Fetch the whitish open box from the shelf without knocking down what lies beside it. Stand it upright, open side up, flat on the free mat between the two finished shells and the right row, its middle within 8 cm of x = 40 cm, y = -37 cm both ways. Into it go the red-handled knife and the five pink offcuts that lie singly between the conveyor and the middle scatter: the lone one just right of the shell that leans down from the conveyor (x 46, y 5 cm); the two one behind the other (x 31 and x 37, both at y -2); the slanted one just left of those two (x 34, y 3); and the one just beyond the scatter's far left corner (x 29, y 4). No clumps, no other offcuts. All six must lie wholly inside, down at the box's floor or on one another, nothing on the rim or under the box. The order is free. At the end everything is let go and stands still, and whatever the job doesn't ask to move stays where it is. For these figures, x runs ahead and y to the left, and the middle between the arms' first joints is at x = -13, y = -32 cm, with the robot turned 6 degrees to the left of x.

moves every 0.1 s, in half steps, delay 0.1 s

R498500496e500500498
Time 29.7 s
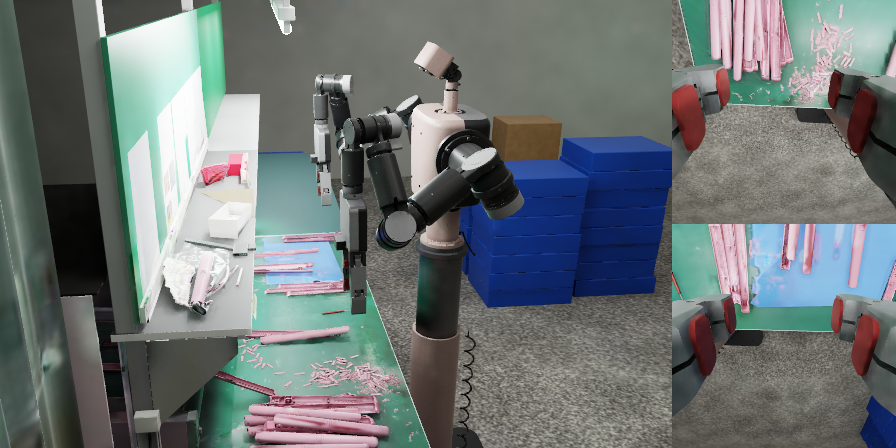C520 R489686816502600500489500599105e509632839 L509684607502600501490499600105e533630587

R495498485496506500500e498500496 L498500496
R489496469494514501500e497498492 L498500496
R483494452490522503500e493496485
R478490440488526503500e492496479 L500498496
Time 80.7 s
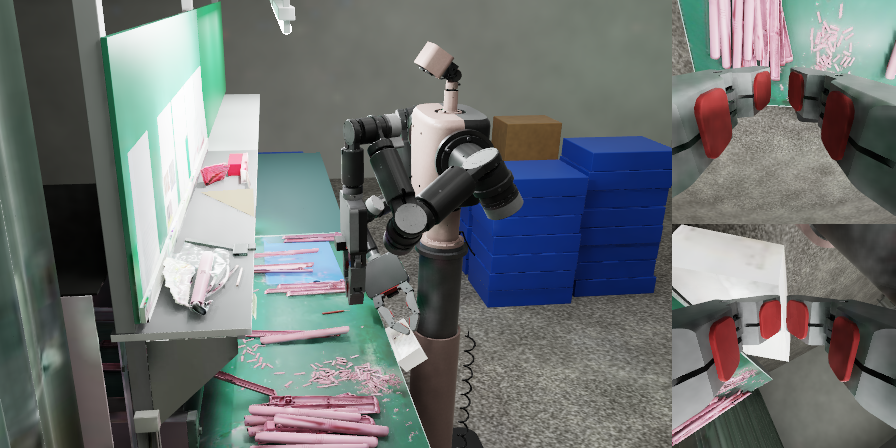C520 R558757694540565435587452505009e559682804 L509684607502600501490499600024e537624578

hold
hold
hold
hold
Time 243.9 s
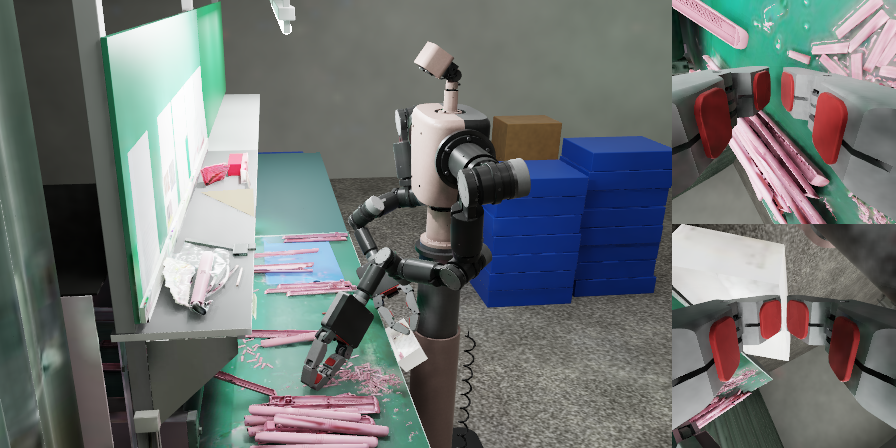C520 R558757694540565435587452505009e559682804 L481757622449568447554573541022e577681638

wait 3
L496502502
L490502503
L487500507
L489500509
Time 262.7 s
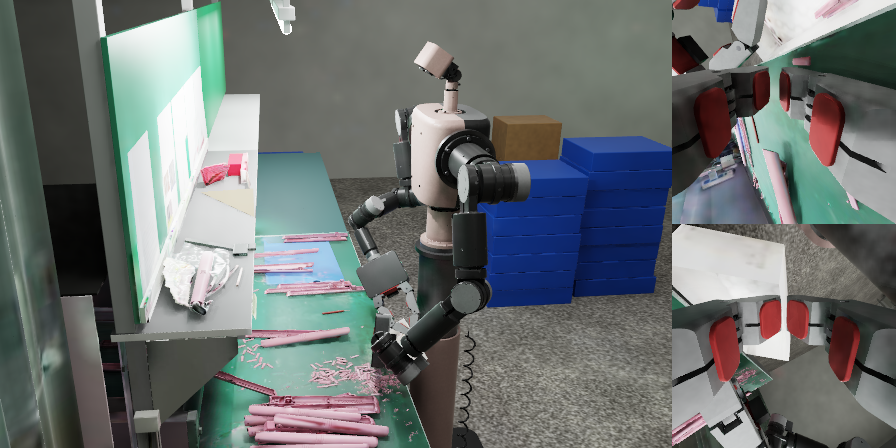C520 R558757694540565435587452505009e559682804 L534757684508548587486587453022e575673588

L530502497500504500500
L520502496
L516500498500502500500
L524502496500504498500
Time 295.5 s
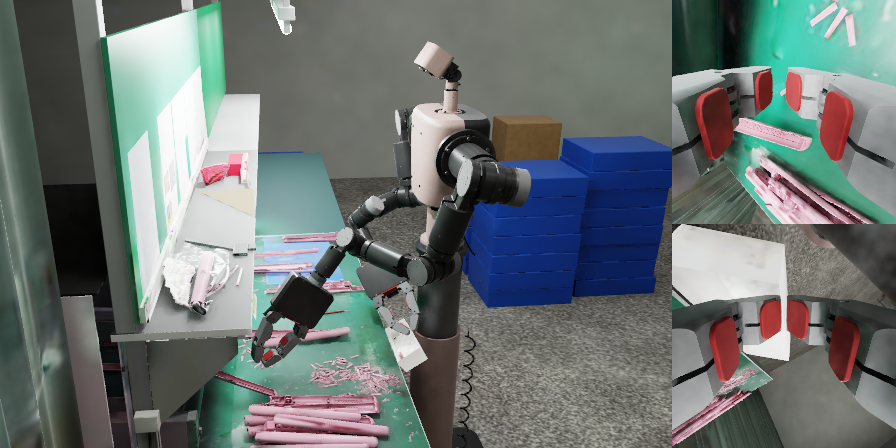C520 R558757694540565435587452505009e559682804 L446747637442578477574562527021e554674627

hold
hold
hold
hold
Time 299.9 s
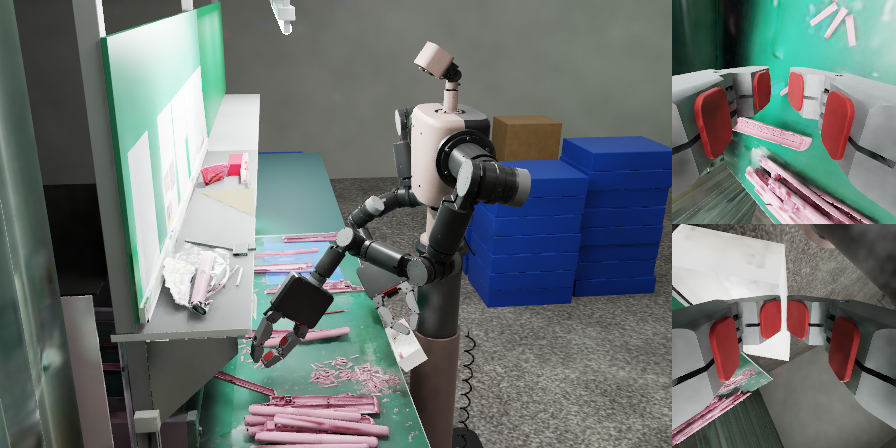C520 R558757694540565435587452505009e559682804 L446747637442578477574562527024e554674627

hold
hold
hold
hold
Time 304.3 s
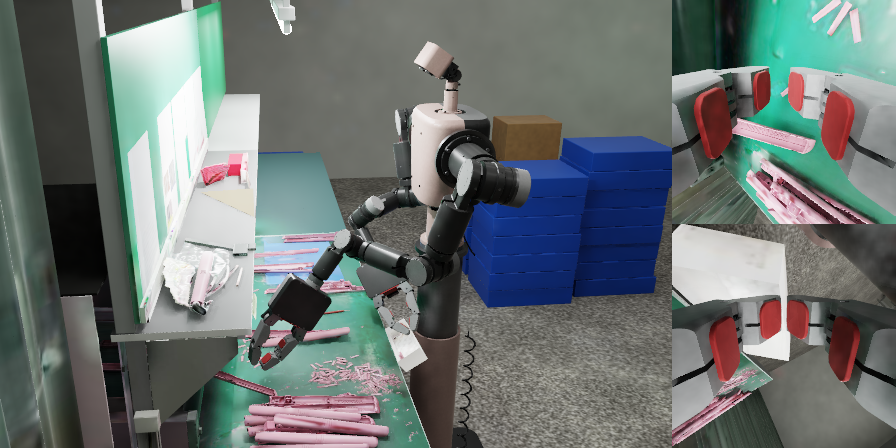C520 R558757694540565435587452505009e559682804 L444748636443579478575561525024e553673625

L477504484502504498506
L478502482500504498500
L479502484
L477502486500502498508
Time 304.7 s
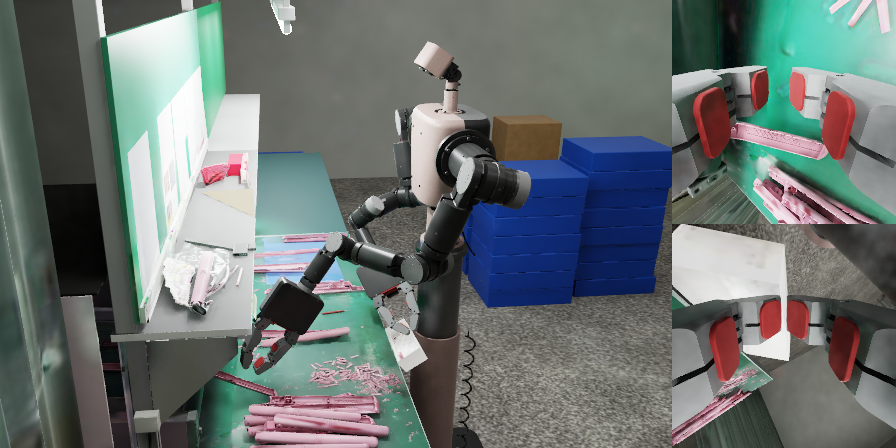C520 R558757694540565435587452505009e559682804 L439749632443580480576560524026e550671623

L477504486500504498509
L479504484
L481504486500502498500
L483504488500502496507
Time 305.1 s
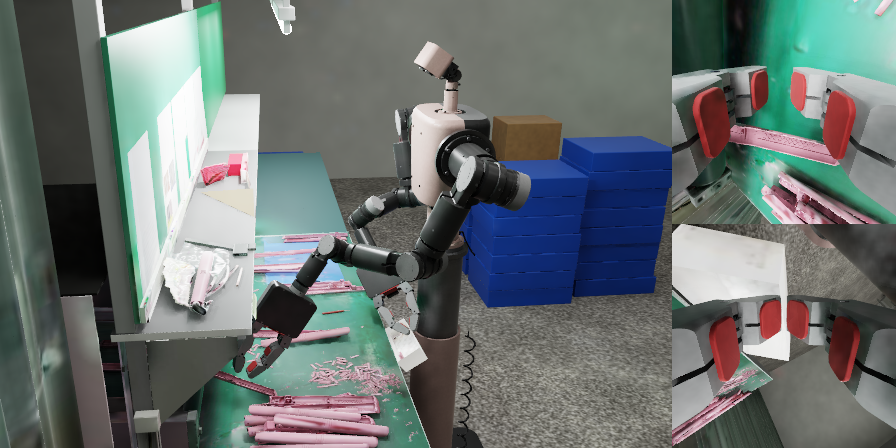C520 R558757694540565435587452505009e559682804 L435750630444581482578559522032e546668621

L485502489
L485502490500502500500
L487502493
L493500493500502498505
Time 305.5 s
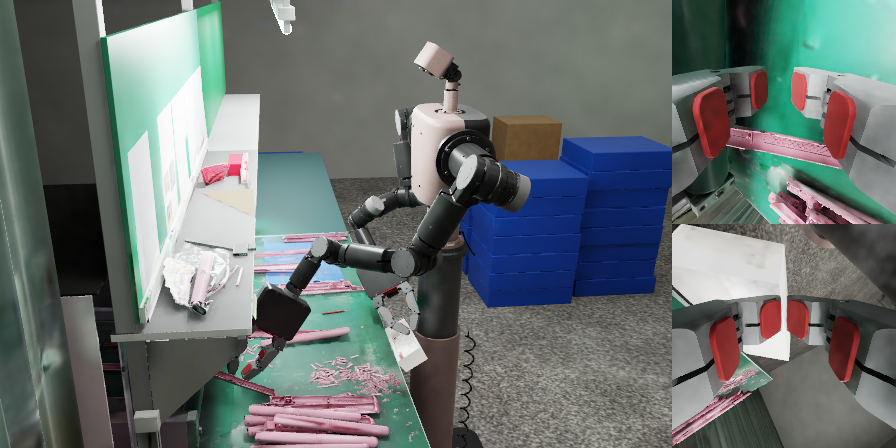C520 R558757694540565435587452505009e559682804 L431751628445582483579558521033e543665621

L494504495
L492508495
L494508495502500498505
L494506495502500496508
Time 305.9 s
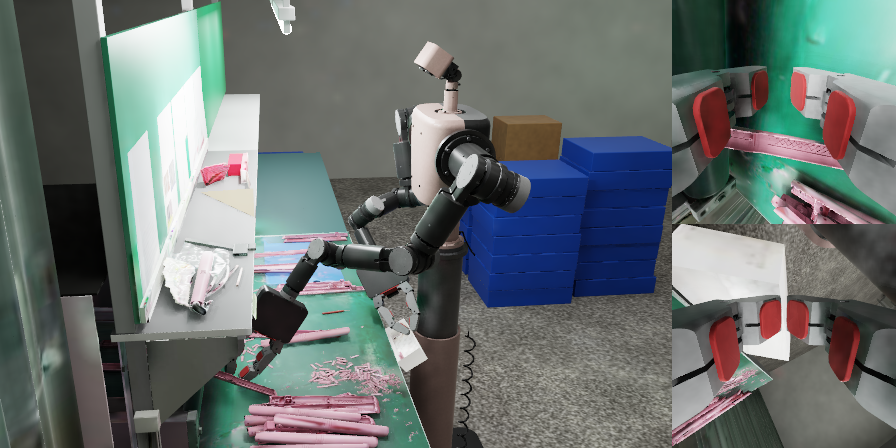C520 R558757694540565435587452505009e559682804 L430752626446582484580557521033e542664620

L492504495
L494504497
L496506498500500498505
L498504498500500498505
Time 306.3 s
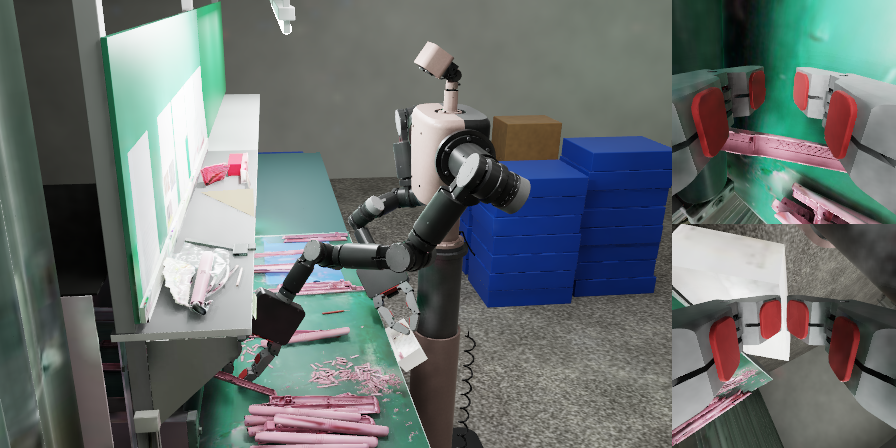C520 R558757694540565435587452505009e559682804 L429753625447583484581555521037e540662620

L500502500
L502504502
L502504500500500498505
L502504500
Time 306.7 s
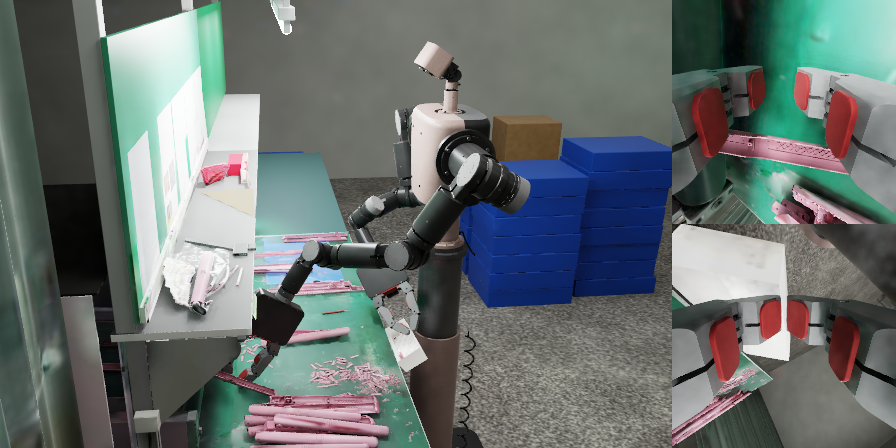C520 R558757694540565435587452505009e559682804 L429754625448584484581555521037e539661621

L500504500
L500504500
L502502502500500498507
L504504502
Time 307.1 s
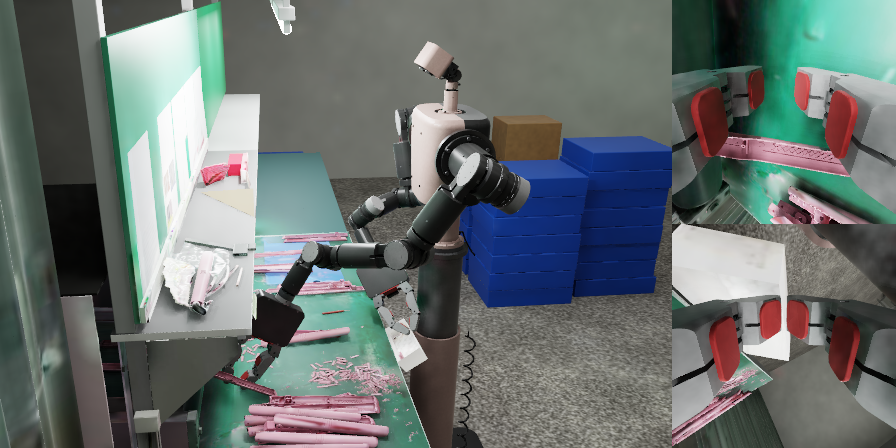C520 R558757694540565435587452505009e559682804 L429755625448584484582554521038e539660621

hold
L502504500502500498500
L502504500502500498505
L502502500
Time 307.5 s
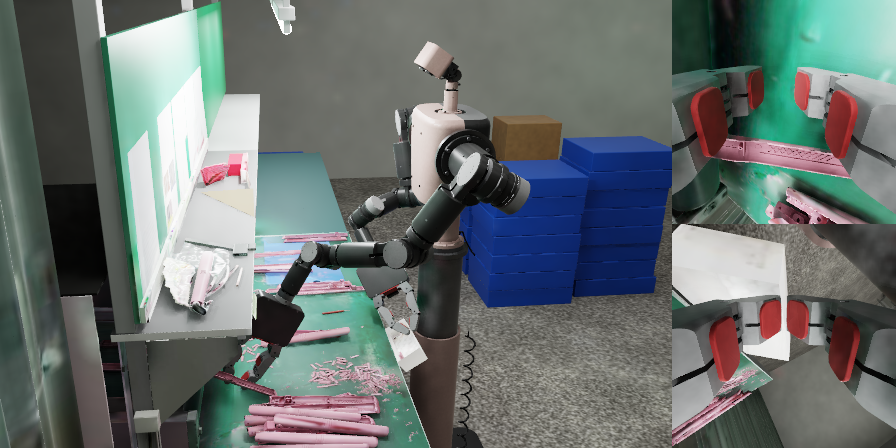C520 R558757694540565435587452505009e559682804 L430756626449585485582553521038e538660621

hold
L500502500500500498505
L500500500500500498505
L500500500
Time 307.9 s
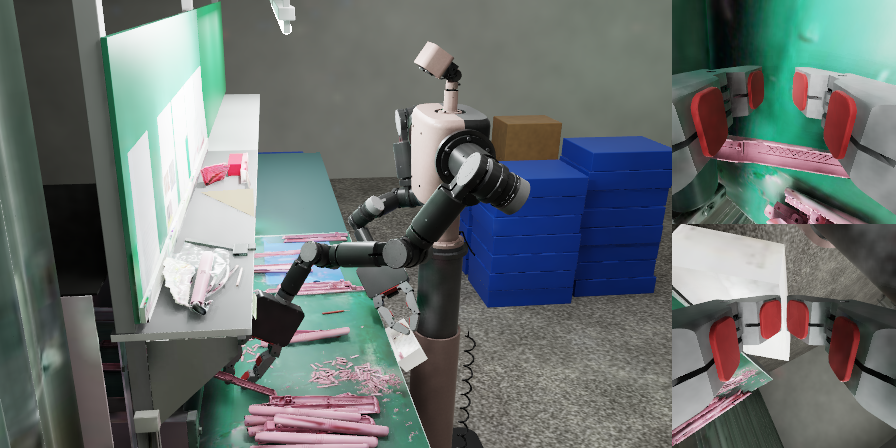C520 R558757694540565435587452505009e559682804 L430756626450585485583552522036e538660621

L500500500500500500505
L504504500
hold
L500500500500500500505
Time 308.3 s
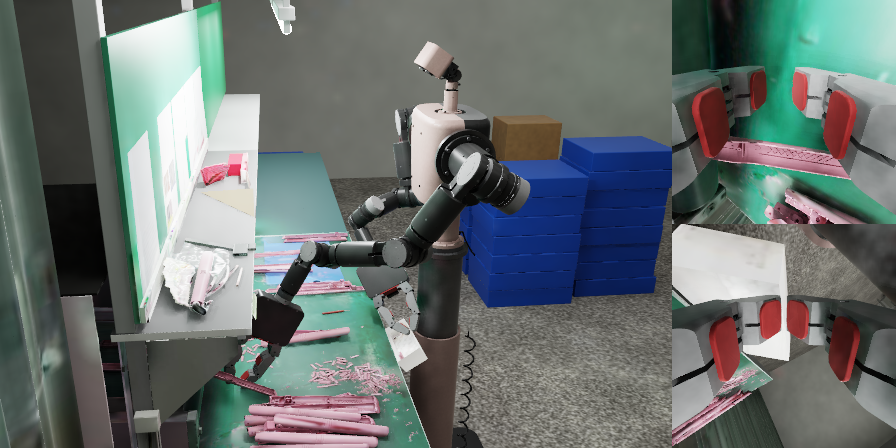C520 R558757694540565435587452505009e559682804 L430756626450585485583552522035e538659622

hold
hold
hold
L500500500500500500505
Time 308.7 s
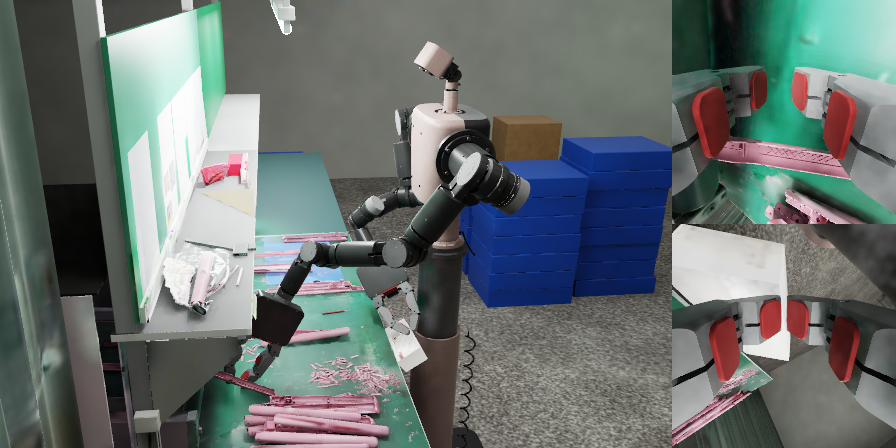C520 R558757694540565435587452505009e559682804 L430756626450585486583552522032e538659622

hold
hold
hold
L500500500500500500506
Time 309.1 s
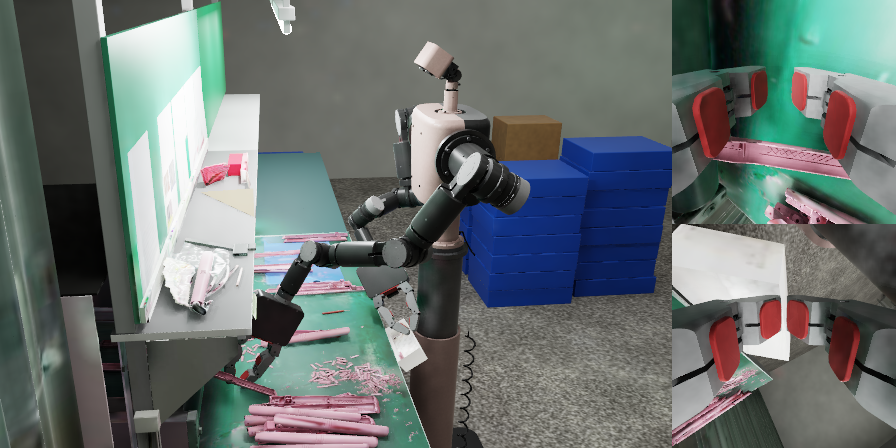C520 R558757694540565435587452505009e559682804 L430756626450585486583552522031e538659622

hold
hold
hold
L500500500500500500506
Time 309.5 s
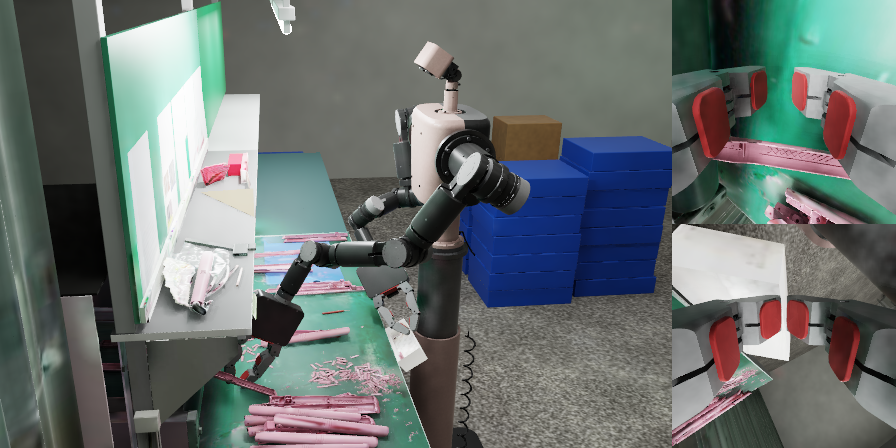C520 R558757694540565435587452505009e559682804 L430756626450585486583552522035e538659622

hold
hold
hold
L500500500500500500505
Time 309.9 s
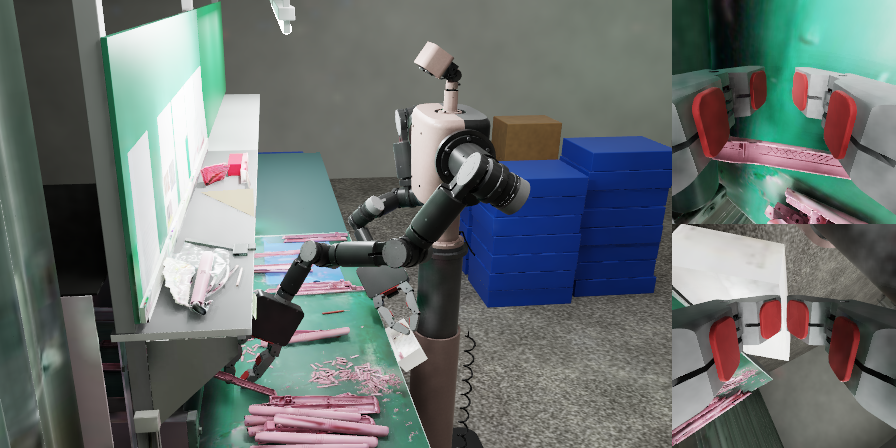C520 R558757694540565435587452505009e559682804 L430756626450585485583552522036e538659622

hold
hold
L500500500500500500505
L500500500500500500505
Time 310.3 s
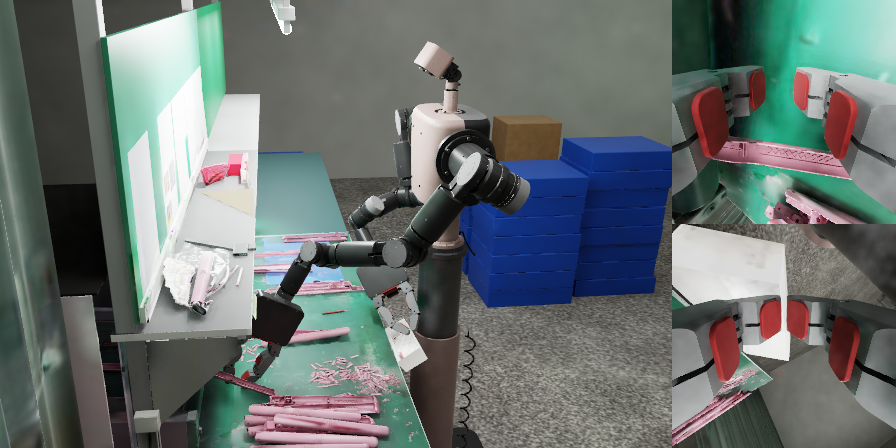C520 R558757694540565435587452505009e559682804 L430756626450585485583552522037e538659622

hold
hold
L500500500500500500505
hold
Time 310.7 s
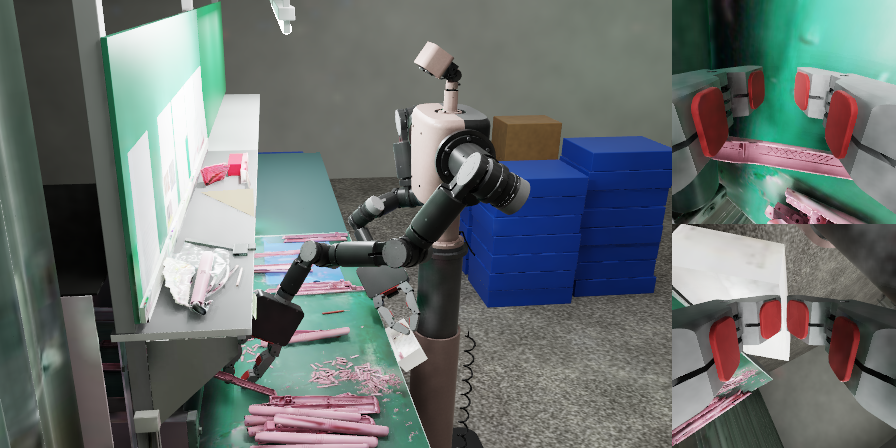C520 R558757694540565435587452505009e559682804 L430756626450585485583552522037e538659622

hold
hold
L500500500500500500506
hold
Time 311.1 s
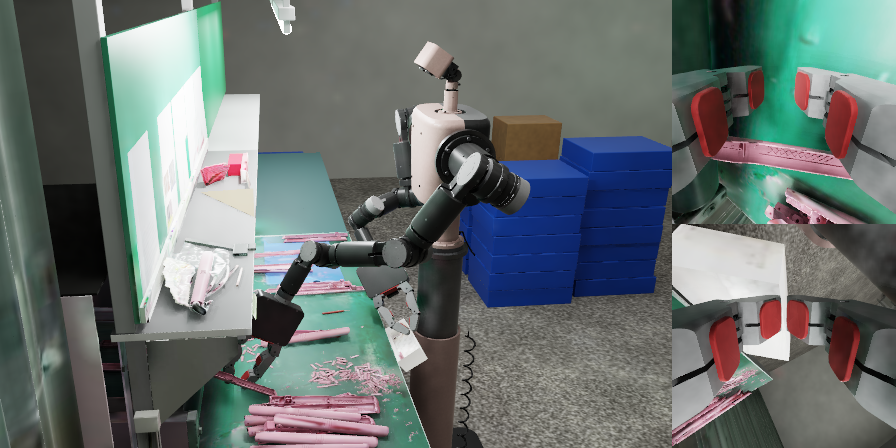C520 R558757694540565435587452505009e559682804 L430756626450585485583552522038e538659622

hold
hold
L500500500500500500506
hold
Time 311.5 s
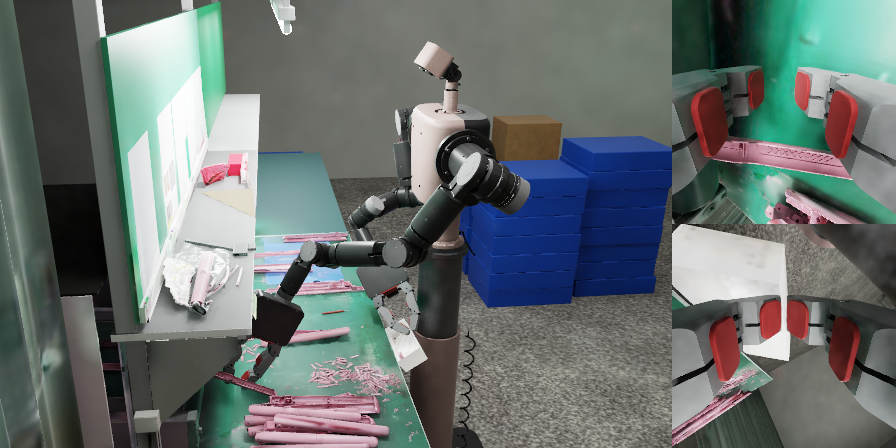C520 R558757694540565435587452505009e559682804 L430756626450585485583552522038e538659622

hold
hold
L500500500500500500506
hold
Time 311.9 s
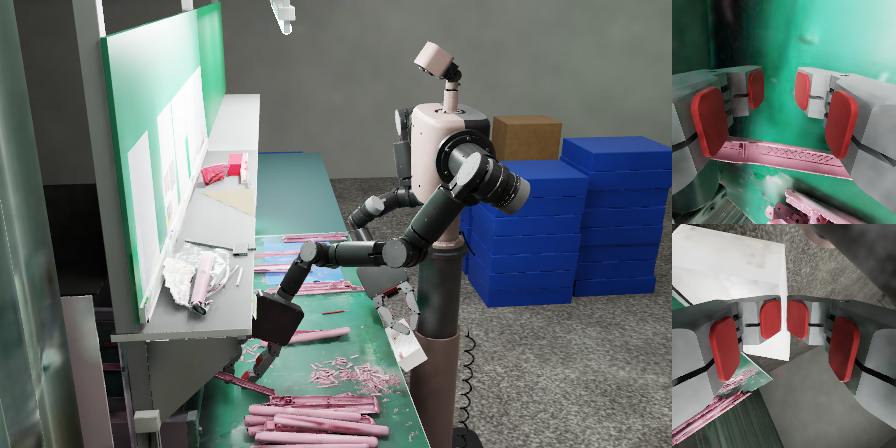C520 R558757694540565435587452505009e559682804 L430756626450585485583552522037e538659622

hold
L500500500500500500505
hold
hold
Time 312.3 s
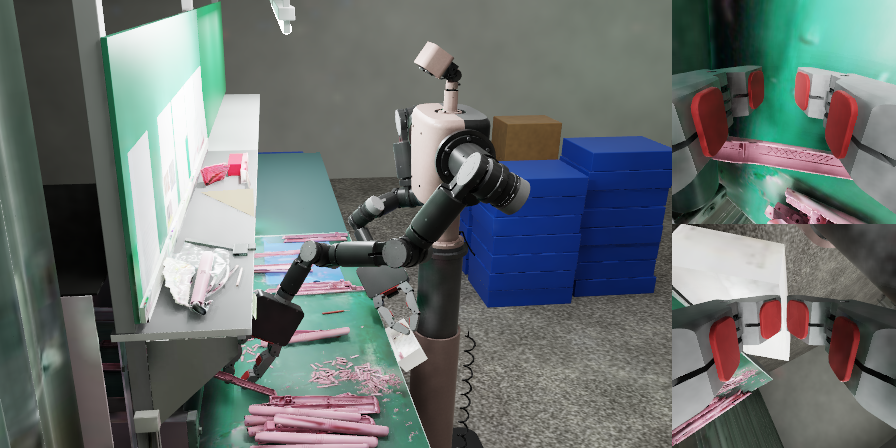C520 R558757694540565435587452505009e559682804 L430756626450585485583552522037e538659622

hold
L500500500500500500506
hold
hold
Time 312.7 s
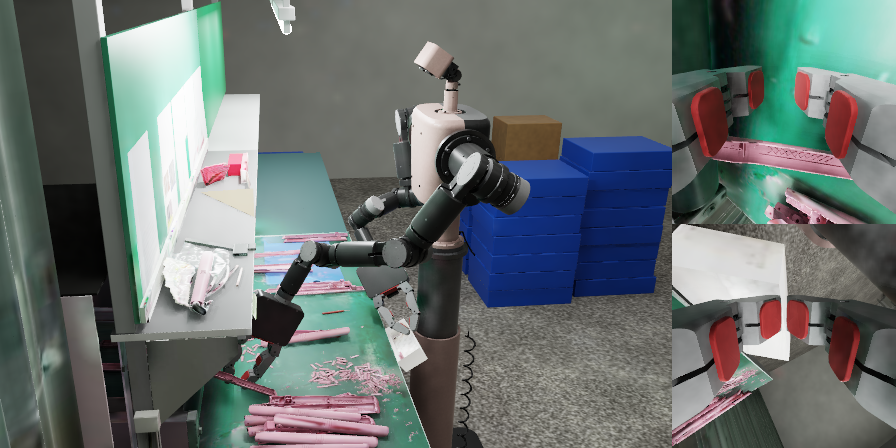C520 R558757694540565435587452505009e559682804 L430756626450585485583552522038e538659622

hold
L500500500500500500505
hold
hold
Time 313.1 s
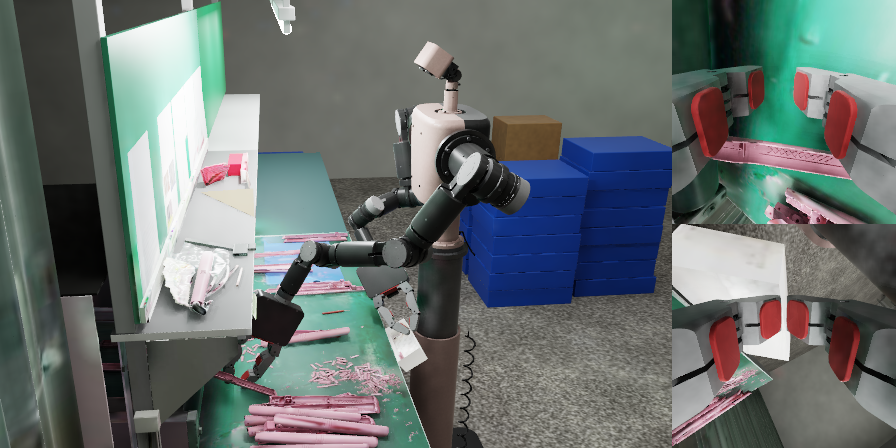C520 R558757694540565435587452505009e559682804 L430756626450585485583552522034e538659622

hold
L500500502500500500505
hold
hold
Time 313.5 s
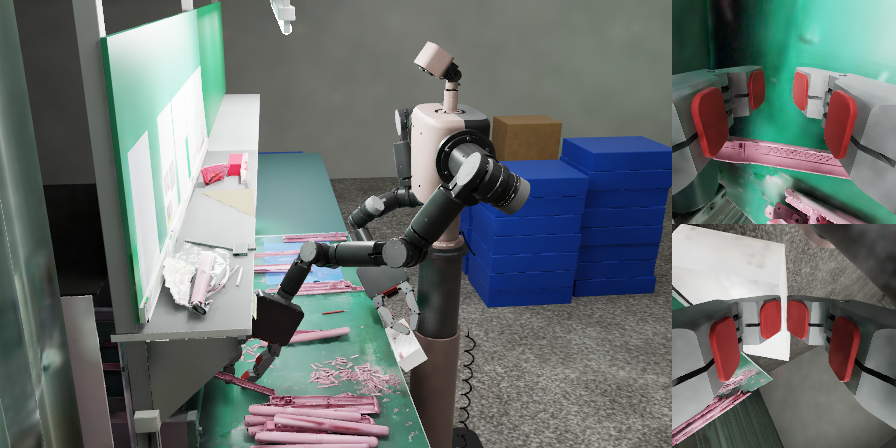C520 R558757694540565435587452505009e559682804 L430756626450585485583552522034e538659622

L500500498500500500505
hold
hold
hold
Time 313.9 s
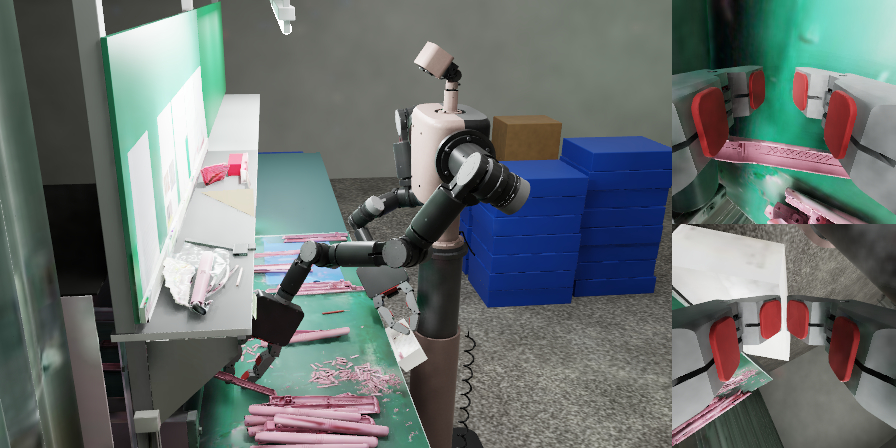C520 R558757694540565435587452505009e559682804 L430756626450585485583552522033e538659622

L500500502500500500505
L500500500500500500505
hold
hold
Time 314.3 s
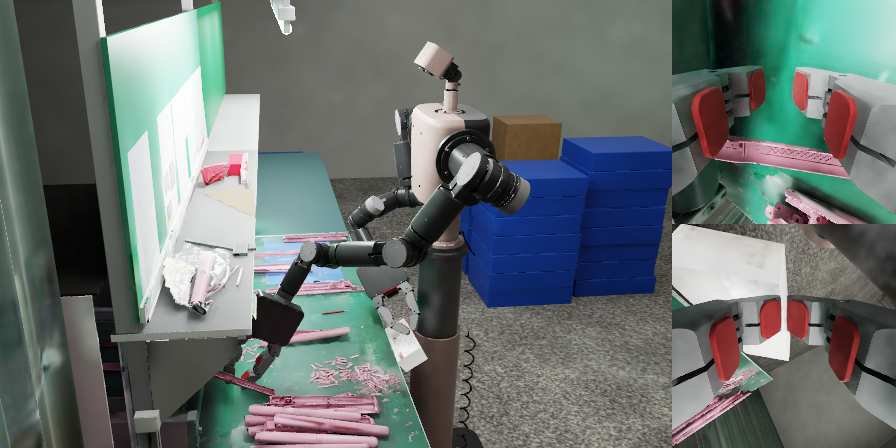C520 R558757694540565435587452505009e559682804 L430756626450585485583552522035e538659622

L500500500500500500505
hold
hold
L500500500500500500505
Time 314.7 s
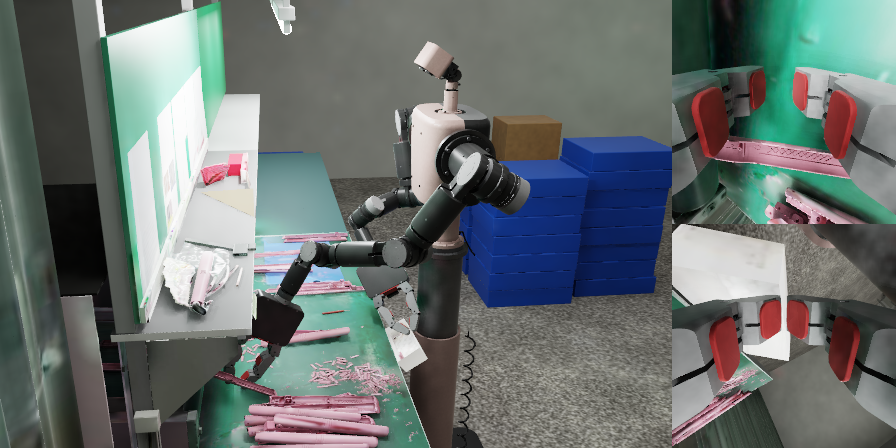C520 R558757694540565435587452505009e559682804 L430756626450585485583552522034e538659622

L500500502500500500509
hold
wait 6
L506502501500494500500
L510502501500490500500
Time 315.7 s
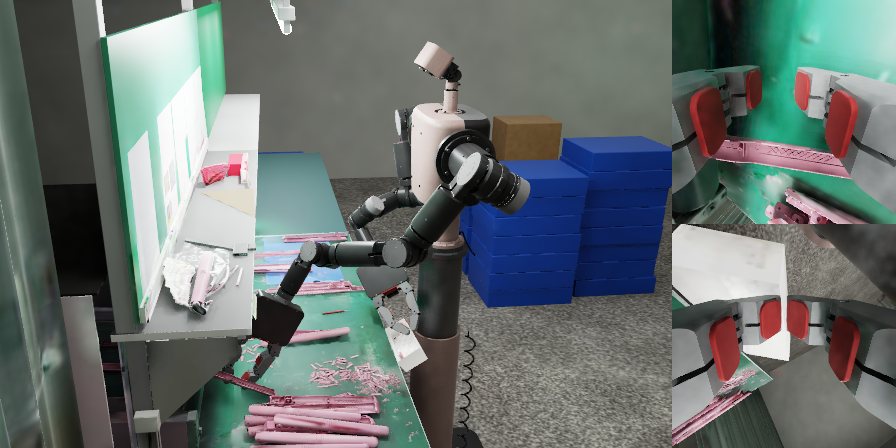C520 R558757694540565435587452505009e559682804 L430756626450585485582552523040e538659622

L512500505500490500500
L512502505500490500500
L512502505500490502500
L516500506500490500500
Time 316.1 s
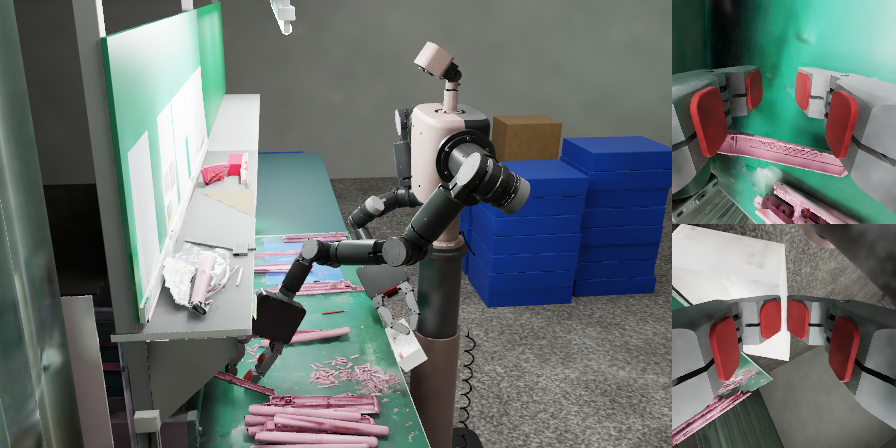C520 R558757694540565435587452505009e559682804 L432756626451585481580553529040e538660625

L519502508500490500500
L517500510500488500500
L519500512500486500500
L519500510500486500500
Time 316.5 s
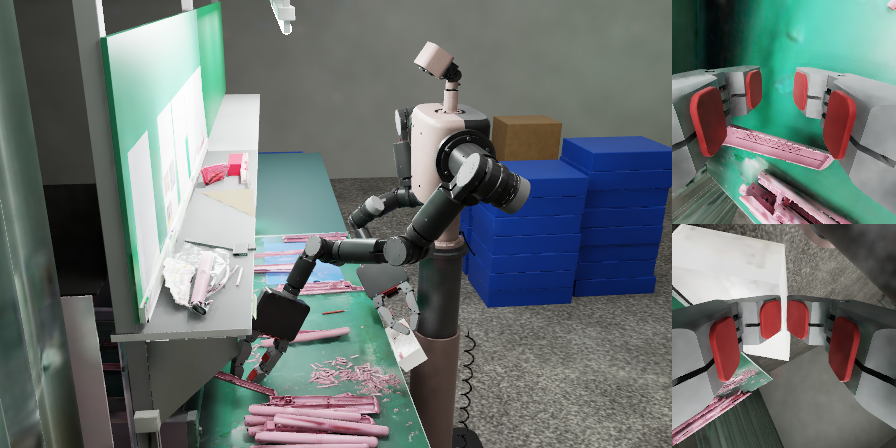C520 R558757694540565435587452505009e559682804 L436756628453585476577553536040e539660628

L519500510500488500500
L519500512500488500500
L517502512500494500500
L517500514
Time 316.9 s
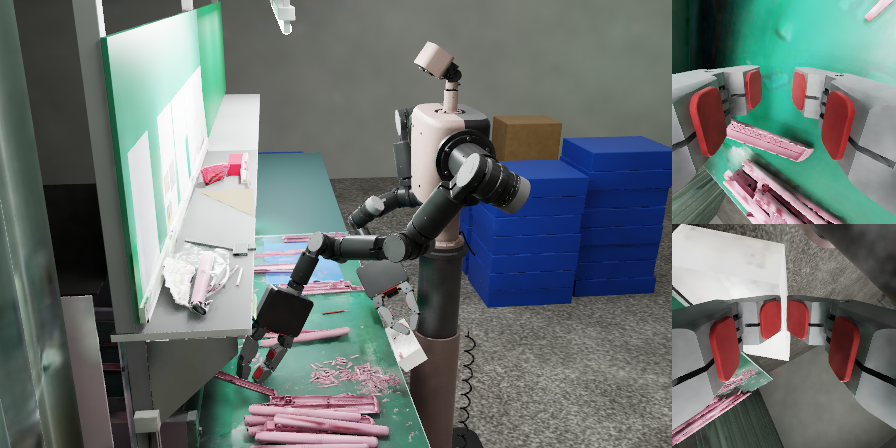C520 R558757694540565435587452505009e559682804 L440756630455585472573553543039e540660632

L519502512e505510490
L517502512e503506490
L508498505
L507500507
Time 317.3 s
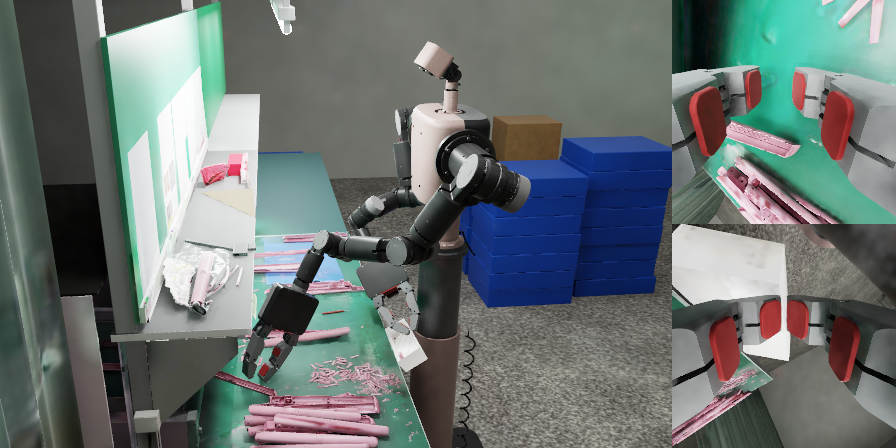C520 R558757694540565435587452505009e559682804 L444756633455585472573553543040e541662631

L511500507
L511500507
L511502509
L511502507
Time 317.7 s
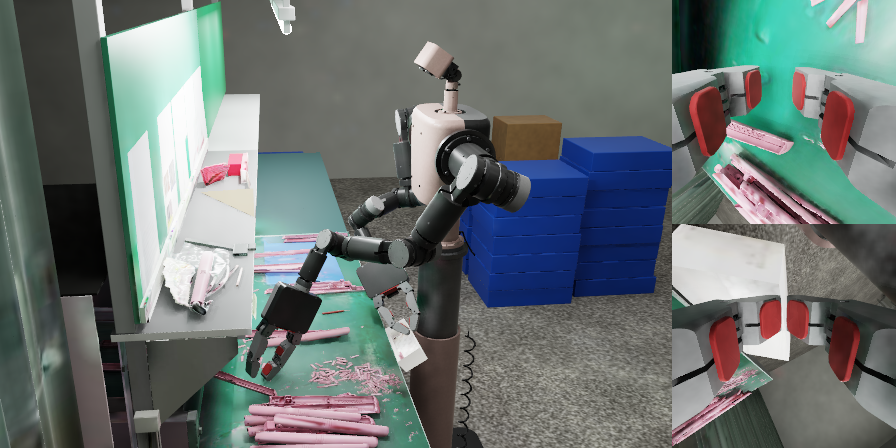C520 R558757694540565435587452505009e559682804 L446756634455585472573553543040e543664631

L509500507
L508500505e498500496
L508502505e498500496
L506500505
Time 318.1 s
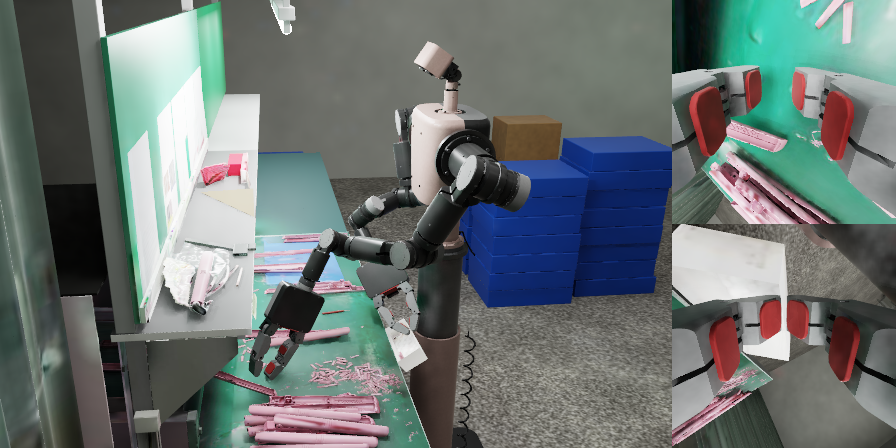C520 R558757694540565435587452505009e559682804 L448756635455585472573553543040e544665631

L506500505
L506500505
L506500503
L506502503
